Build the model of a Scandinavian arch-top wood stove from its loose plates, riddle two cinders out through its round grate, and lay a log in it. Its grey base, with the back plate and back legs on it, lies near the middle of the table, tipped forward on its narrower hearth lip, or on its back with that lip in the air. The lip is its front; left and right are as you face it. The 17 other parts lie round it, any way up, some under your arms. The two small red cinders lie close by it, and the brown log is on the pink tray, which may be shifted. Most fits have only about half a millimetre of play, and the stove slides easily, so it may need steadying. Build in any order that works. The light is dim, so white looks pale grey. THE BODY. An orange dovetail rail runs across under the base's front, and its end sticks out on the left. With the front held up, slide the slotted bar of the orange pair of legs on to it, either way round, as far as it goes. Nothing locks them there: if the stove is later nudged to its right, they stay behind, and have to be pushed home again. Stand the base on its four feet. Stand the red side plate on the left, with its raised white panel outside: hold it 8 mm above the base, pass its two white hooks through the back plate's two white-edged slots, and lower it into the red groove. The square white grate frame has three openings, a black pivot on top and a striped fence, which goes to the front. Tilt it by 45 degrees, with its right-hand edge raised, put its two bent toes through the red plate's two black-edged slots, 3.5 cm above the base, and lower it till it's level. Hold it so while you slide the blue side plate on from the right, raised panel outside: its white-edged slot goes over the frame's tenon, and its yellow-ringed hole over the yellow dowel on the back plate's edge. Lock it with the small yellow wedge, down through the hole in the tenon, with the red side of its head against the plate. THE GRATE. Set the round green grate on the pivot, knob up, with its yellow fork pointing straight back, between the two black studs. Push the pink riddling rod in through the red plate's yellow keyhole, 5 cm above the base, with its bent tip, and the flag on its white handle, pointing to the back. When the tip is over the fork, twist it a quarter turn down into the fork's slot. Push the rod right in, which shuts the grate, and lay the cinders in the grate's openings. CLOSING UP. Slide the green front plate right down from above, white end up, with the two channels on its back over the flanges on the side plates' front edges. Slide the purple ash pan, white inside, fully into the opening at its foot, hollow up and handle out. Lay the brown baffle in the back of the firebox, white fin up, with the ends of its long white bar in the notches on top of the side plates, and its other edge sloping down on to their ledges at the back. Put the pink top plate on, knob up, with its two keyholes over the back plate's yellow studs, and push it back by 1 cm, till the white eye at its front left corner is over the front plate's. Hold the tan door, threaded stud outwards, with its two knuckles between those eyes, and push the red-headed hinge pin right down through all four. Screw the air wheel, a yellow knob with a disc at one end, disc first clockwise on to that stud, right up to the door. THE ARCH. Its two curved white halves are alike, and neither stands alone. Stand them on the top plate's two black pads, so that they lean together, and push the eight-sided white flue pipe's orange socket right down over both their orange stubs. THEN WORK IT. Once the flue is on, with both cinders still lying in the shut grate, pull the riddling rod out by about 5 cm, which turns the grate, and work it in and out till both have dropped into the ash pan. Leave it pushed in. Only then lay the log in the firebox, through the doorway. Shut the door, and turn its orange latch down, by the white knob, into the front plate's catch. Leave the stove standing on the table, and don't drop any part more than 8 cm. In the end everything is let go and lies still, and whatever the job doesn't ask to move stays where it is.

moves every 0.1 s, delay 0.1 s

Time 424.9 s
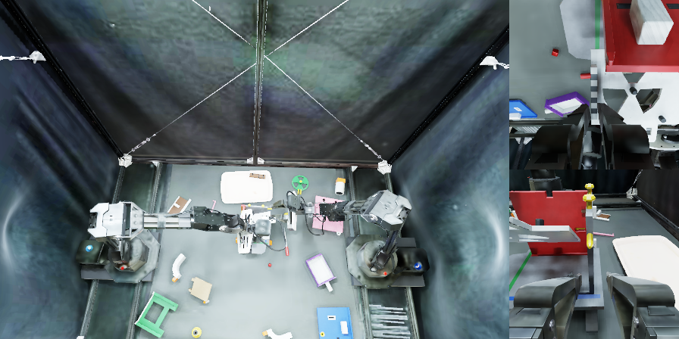C564 R517797345406533505494498400026 L515785321560580494509501600006

R491502495
R492502495
R492502495
R491502495
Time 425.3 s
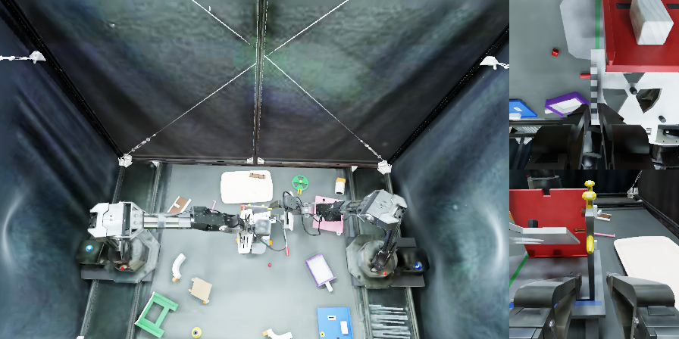C564 R514798346406533505494498400026 L515785321560580494509501600006

R493501494
R496500494
R498499495
R500498497
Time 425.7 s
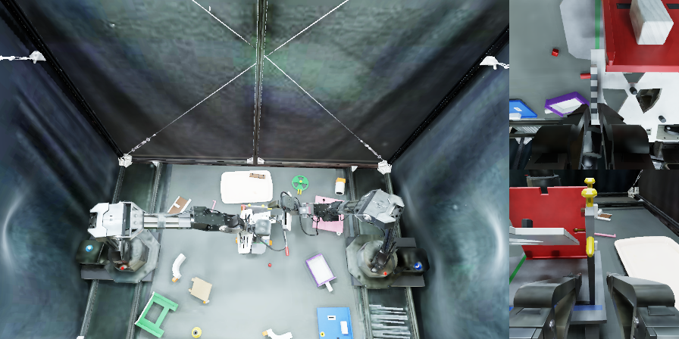C564 R513798346406533505494498400026 L515785321560580494509501600006

R500499497
R500498497
R500498497
R500498498
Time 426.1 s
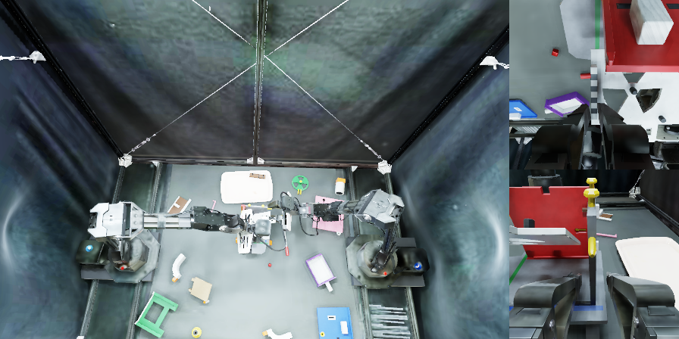C564 R512798345406533504495498400026 L515785321560580494509501600006

R500499497
R500498498
R500499498
R500499498
R500499498
R500498497
R500499497
R500499498
R500498498
R500498498
R500498498
R500499498
R500498498
R500499498
R500499498
R500499498
R500499498
R500498498
R500499498
R500499498
R500499498
R500499498
R500499498
R500499498
R500499498
R500499498
hold
R500499498
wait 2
R501499499500500500474
R501499499500500500474
R500499499500500500487
R500498500500500501495
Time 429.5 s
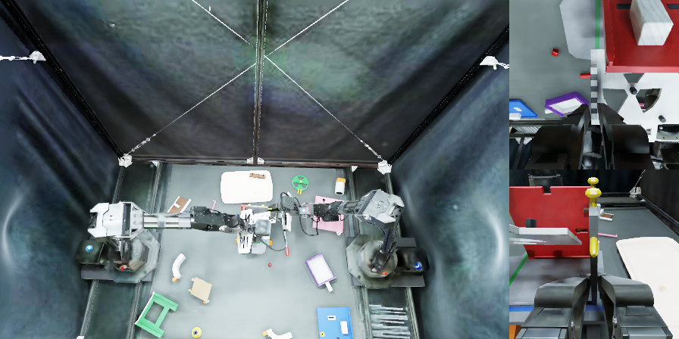C564 R512798345406533504495498400006 L515785321560580494509501600006

R500499500500500501495
R500499499500500500495
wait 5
L495504504
L492508506500500502494
L491509506
L490508506
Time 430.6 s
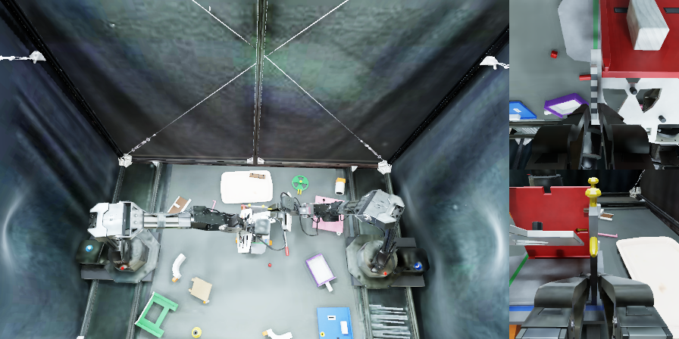C564 R513798345406534504495498400006 L514786322560580494509501600006

L490508506
L492506504
L493504504500500501494
L492503504500500502494
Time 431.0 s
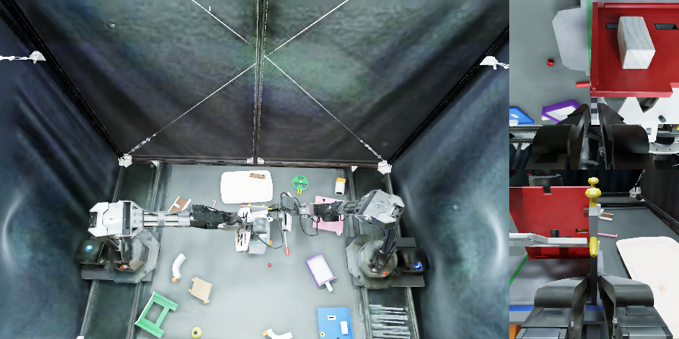C564 R513798345406534504495498400006 L512788323558581494509501600006

L492502505
L493502503
L494501503
L497499502500500500494
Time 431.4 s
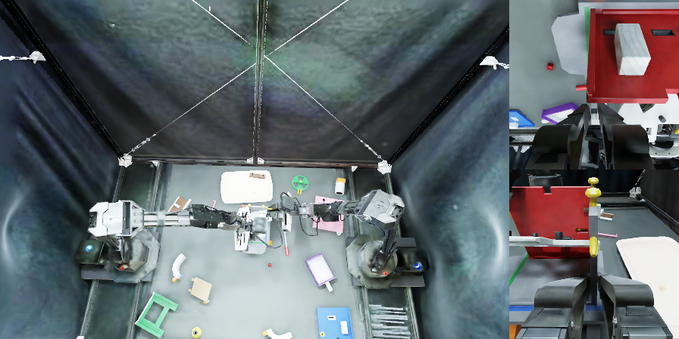C564 R513798345406534504495498400006 L511789324557582494509501600006

L499496500500501499494
L500496500
L499497500
L499497501
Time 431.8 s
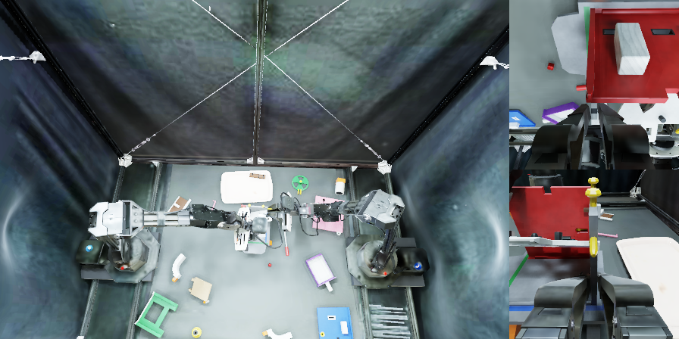C564 R513798345406534504495498400006 L511789324557582494510501600006

L499497501
L499496501
L499497501
L499497501
L499497500
L499498501
hold
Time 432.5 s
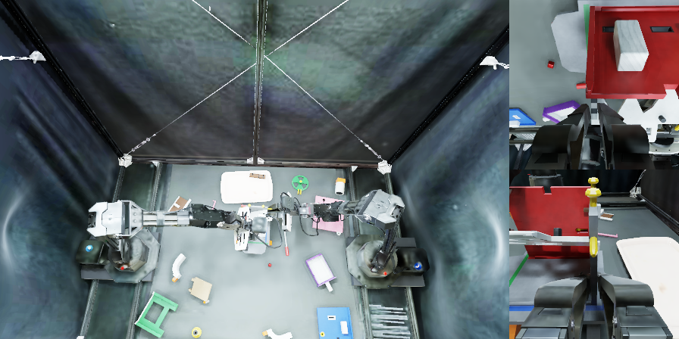C564 R513798345406534504495498400006 L512788324558581494510501599006

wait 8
L500500500500499500494
L500500500500498501494
hold
hold
hold
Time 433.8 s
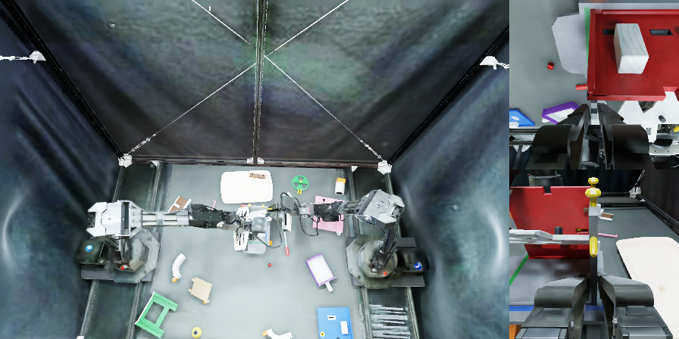C564 R513798345406534504495498400006 L511788324557582494509501600006

L501498500
L502498500
L502498500
L502498500
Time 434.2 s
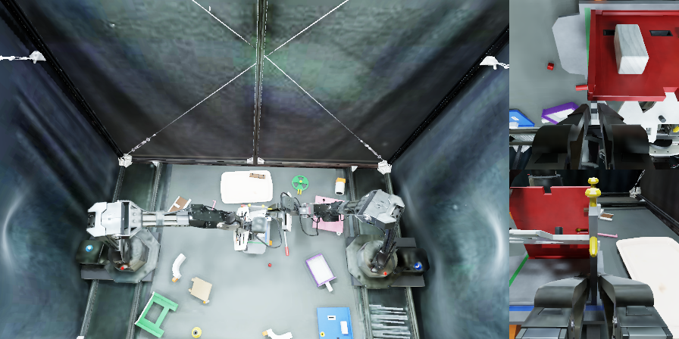C564 R513798345406534504495498400006 L511788324557582494509501600006

L501499500
L501499500
L502498500
L502498500
L502498500
L502498500
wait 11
L497502501
L493505503
L493504503
L492504504
L490504504
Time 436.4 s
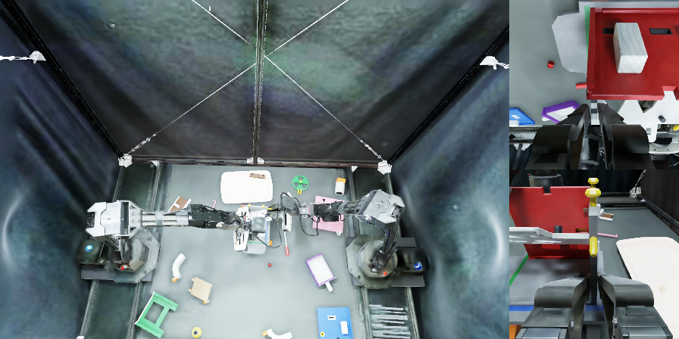C564 R513798345406533504495498400006 L511788324558581494509501600006

L489505503
L489504504
L489505504
L489505505
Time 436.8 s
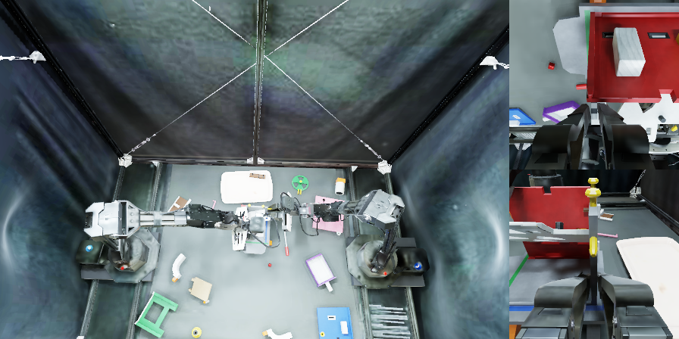C564 R513798345406533504495498400006 L509788324558581494509501600006

L491505504
L492505504
L495502503
L497501501500500501494
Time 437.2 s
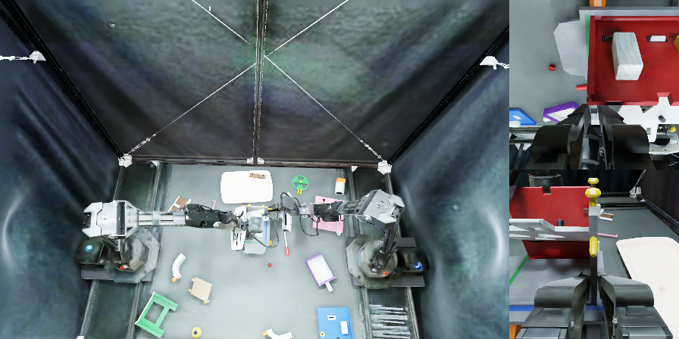C564 R513798345406533504495498400006 L509788324558581494509501600006

L497500501
L497500501
L497501501
L498500501
L497500501
L497501501
L497500501
L497500501
L497501501
L498500501
L497501501
L497501501
L497501501
L497501501
L498500501
L497500501
L497501500
L498501501
L498500502
L498500501
L497501501
L497501501
L498500501
L498501501
L498501501
L497501501
L498500501
L497501501
L498501501
L499504501500500504494
L499507501501500508494
L500509500501500511494
L501511499501499512494
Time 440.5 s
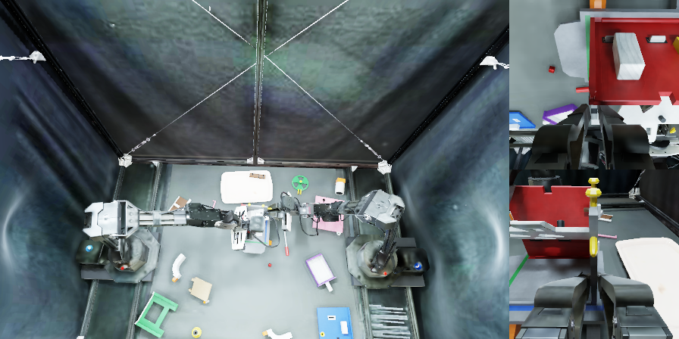C564 R512798345406533505494498400006 L508788324553584495509501600006

L501511499501500511494
L500512499501500511494
L500511500501500510494
L499511500501500511494
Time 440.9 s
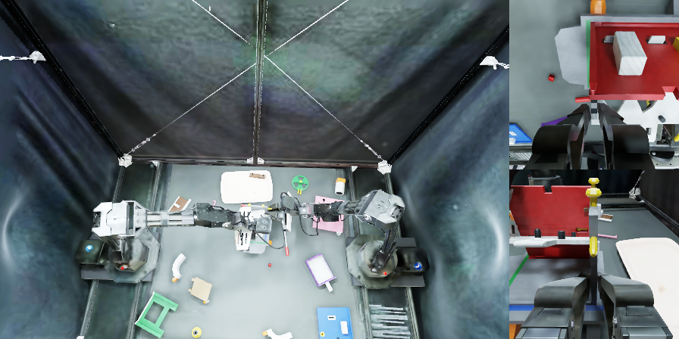C564 R513798345406533504495498400006 L509789324545589495509501600006

L498509500500500508494
L498508499500500505494
L498505500
L498503499500500501494
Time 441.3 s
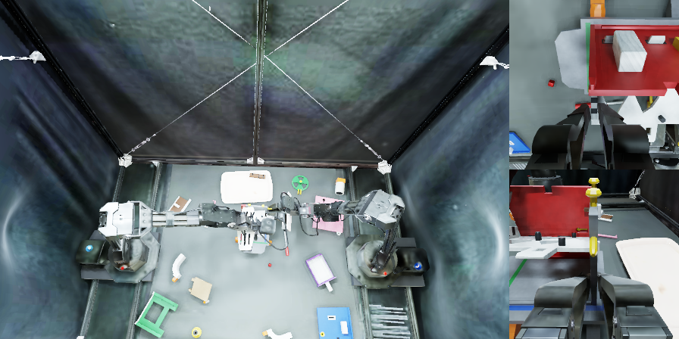C564 R513798345406533504495498400006 L509790324539592496509501600006

L498504499
L497504499
L497504499
L497504499
L497504499
L497504499
L497504499
L498504499
L498504499
L497504499
L497504500
L498503499
L497504499
L498503499
L497504499
L496504501
L496504503
L496504503
L496505503
L498502502500500500494
L500500500
hold
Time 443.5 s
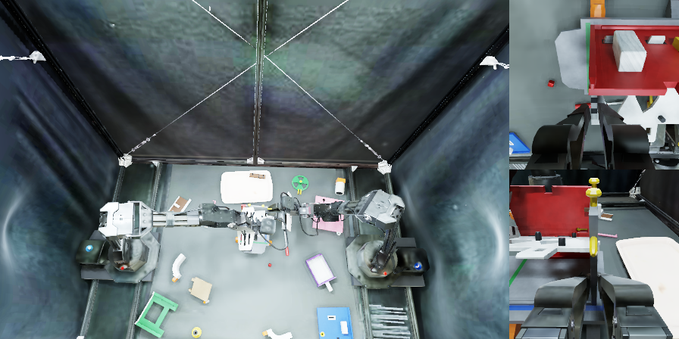C564 R513798345406534504495498400006 L509790324540592496509501600006

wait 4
R500500500500500501517
R500500499500500500517
R500501501500500500513
R501504501
R502504501
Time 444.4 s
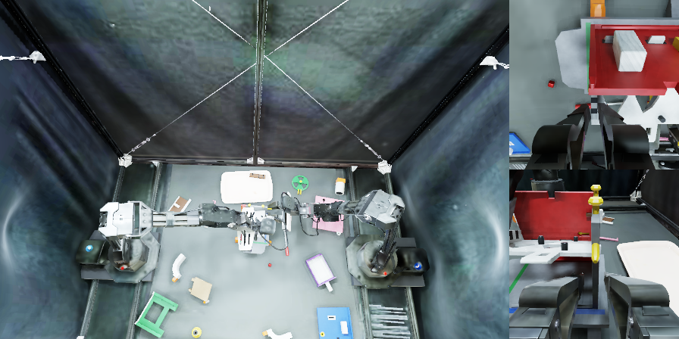C564 R512797344405531503496498400021 L509790324540592496509501600006

R502505502
R502505502
R502505503
R502505502
R502505503
R502505502
R502506502
R502505502
R502505502
R502505502
R502505503
R502505502
R502505502
R502505502
R502506502
R502505502
R502504503
R501504502
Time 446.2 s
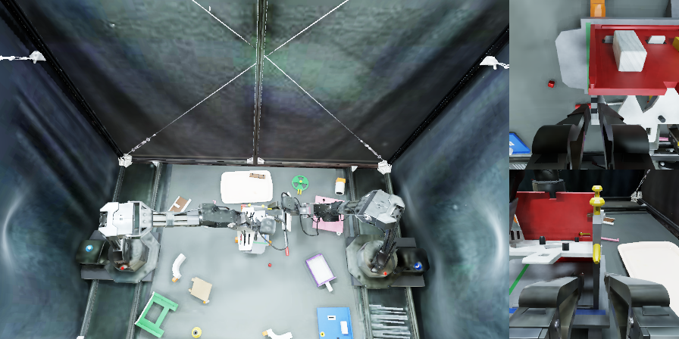C564 R512797344405531503496498400021 L509790324540592496509501600006

R501504502
R502505502
R502505502
R501504502
R501504502
R502504502
R502504502
R502504503
R502504502
R502504502
R501504502
R501503502
R501503502
R511502501499502498500
R521501501499502498500
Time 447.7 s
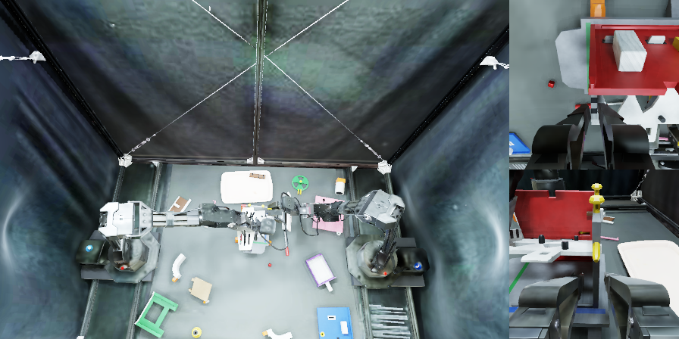C564 R512797344405532503496499400021 L509790324540592496509501600006

R519500501
R520498503
R519497501
R518498501
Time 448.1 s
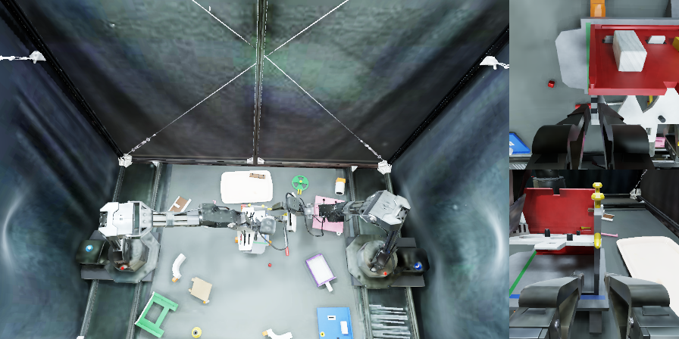C564 R518796344406533504496499400021 L509790324540592496509501600006

R516498501
R514498500
R513498500
R513500501
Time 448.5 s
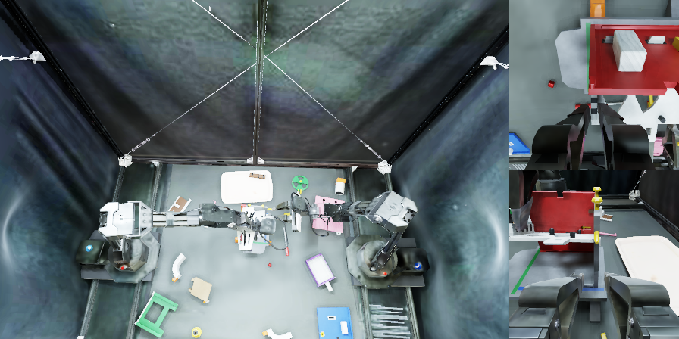C564 R522795344406533504496499400021 L509790324540592496509501600006

R512500501
R510501501
R507502501
R503501502
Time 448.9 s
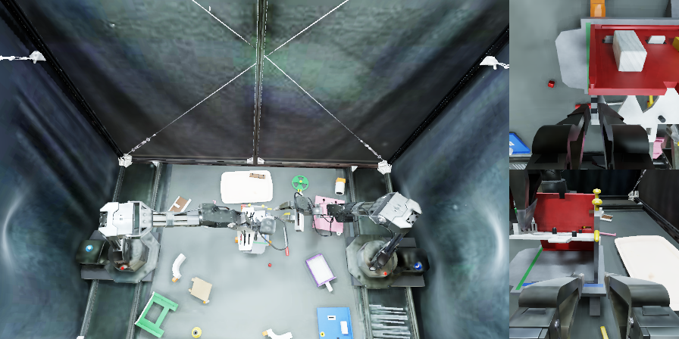C564 R524794343406533504496499400021 L509790324540592496509501600006

R500499502499501500500
R501501502
R500500502
R501500502
R501500503
R501501503
R501500502
R501501502
R501501502
R501501502
R501501503
R501500502
hold
R501501502
R501501502 L500504500500500504494
R501501502 L500508500500500508494
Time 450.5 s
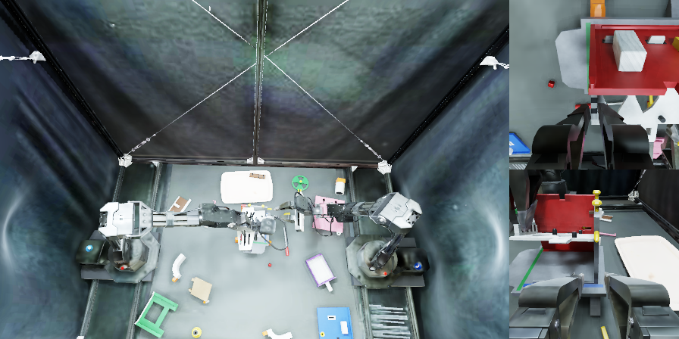C564 R524793343405532504496498400021 L509790324539592496509501600006

R501501502 L501510500501501510494
R501501502 L502511499501501511494
L503513499501500514494
R501501502 L503514499501500516494
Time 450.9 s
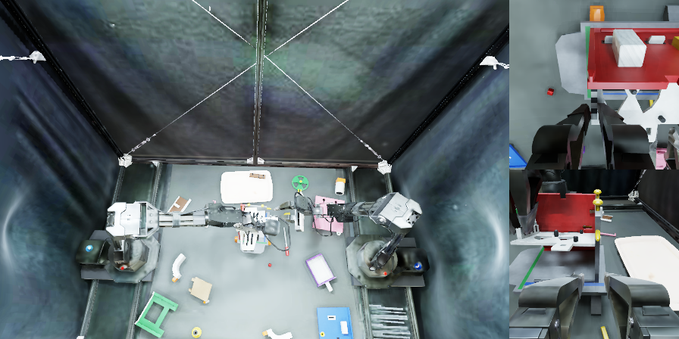C564 R524793343405532504496498400021 L509792324529596496510501600006

R501501502 L504514499501500517494
L503513499501500516494
L502510499501500511494
R501501502 L502509498501500510494
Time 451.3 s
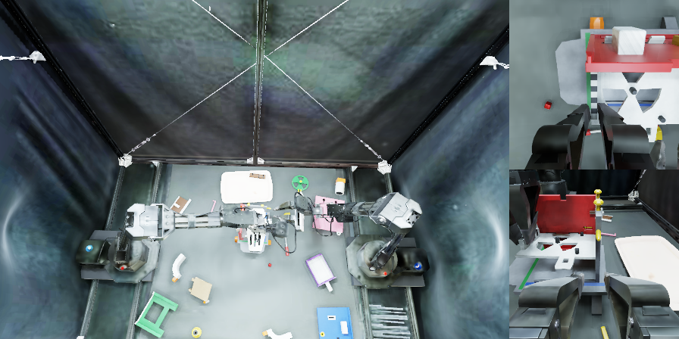C564 R524793343405532504496498400021 L510795324510599497509502600006

L503510498501500512494
L503510498501501511494
L502507498501501507494
L502505498
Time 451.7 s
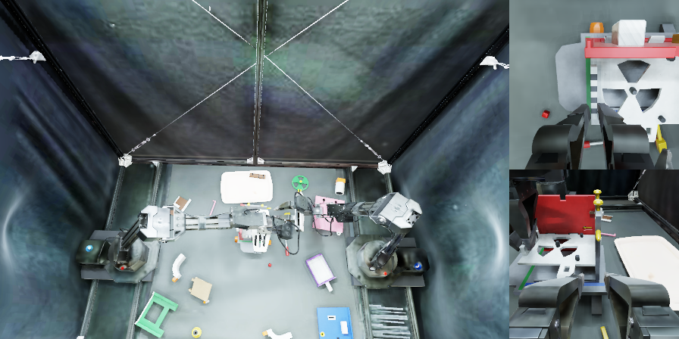C564 R524793343405532504495498400021 L510797324500600498509502600006

L502502498
L502500497501500500494
L502500497
L502500498
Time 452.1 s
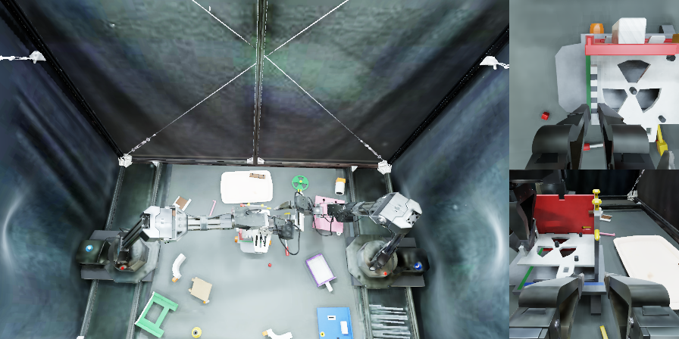C564 R524794344406533504495498400021 L510797324498600498509502600006

L502500498
L502500498
L502500498
L502500497
L502500498
L502500497
L502500498
L502501497
L502500498
L502500497
L501501498
L502500498
L502500498
R505501491502499497508 L502500497
R511502483504499493508 L502500497
R519504467508498489500 L502500497
R524505455510496487500 L502500497
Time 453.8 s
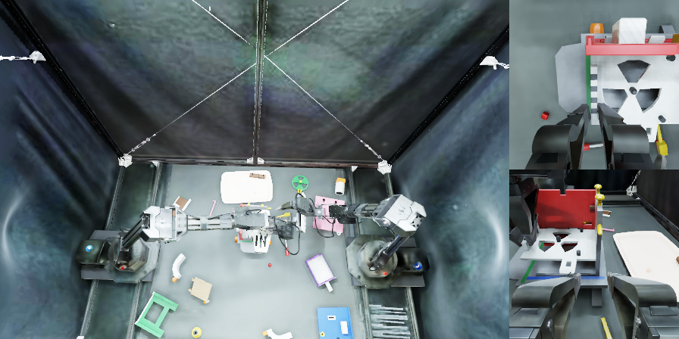C564 R527794342407537506494501400028 L510797324498600498509502600006

R531507444513492484500 L502500497
R537508438514490483500 L501500497
R539510435515486483500 L502500497
R540511436514484484500 L502500497
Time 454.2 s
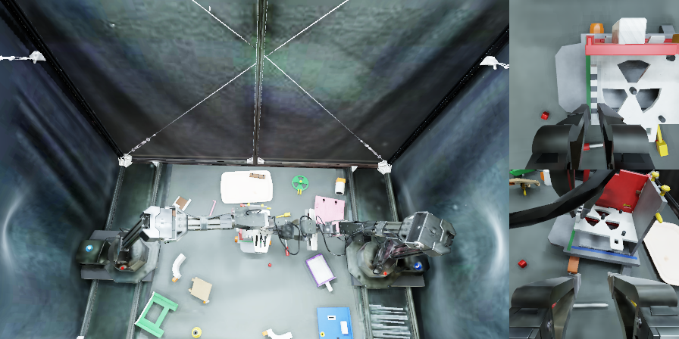C564 R539796320416554505508520402029 L510797324498600498509502600006

R539512440512481486500 L501501497
R538512442511480487500 L502501497
R536511446511478489500 L502500498
R535511448509477489500 L502500497
